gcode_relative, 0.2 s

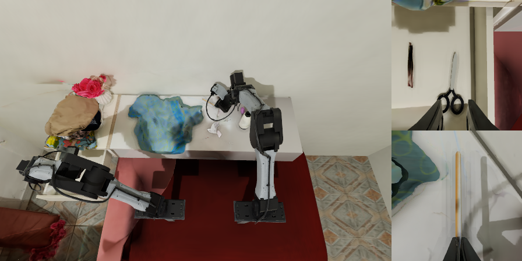R 511 -38 151, 25 53 -81, 87 -50 -6, 4. L 156 577 163, 42 -6 -90, 0 -100 7, 22. Camera -106 47 1062, 46 2 -89, 3 -100 -1

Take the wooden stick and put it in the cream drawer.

T1 G91 G1 X0.3 Y0.6 Z-0.3 A-0.2 B0.1 C-0.1 S0.0
T2 G91 G1 X0.0 Y0.0 Z0.0 A0.0 B0.0 C0.0 S22.9
